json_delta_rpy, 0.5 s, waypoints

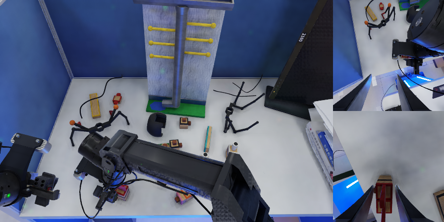R 271 148 46, 9 25 -97, 94 -35 0, 45. L 221 264 216, 55 -17 -82, -29 -96 0, 50. Camera -2 2 703, 65 -3 -76, -3 -100 1

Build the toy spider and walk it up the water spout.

{"right": {"position": {"x": 3.5, "y": -22.3, "z": 68.8}, "rotation": {"roll": -0.3, "pitch": 0.2, "yaw": -2.7}, "grip": 0.54}, "left": {"position": {"x": 0.1, "y": 0.0, "z": 0.1}, "rotation": {"roll": 0.0, "pitch": -0.1, "yaw": 0.0}}}
